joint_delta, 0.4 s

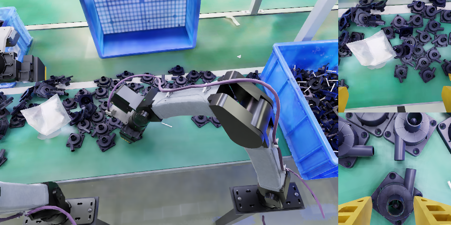R joints 58 121 84 -27 -1 -3, 254 109 42, 21 38 -90, 88 -48 0, 38. L joints 12 77 97 -84 7 11, 274 346 315, 45 -4 -89, -2 -100 3, 93. Camera -126 -2 719, 55 -4 -84, -7 -100 0

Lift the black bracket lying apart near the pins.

R499499481505503514499
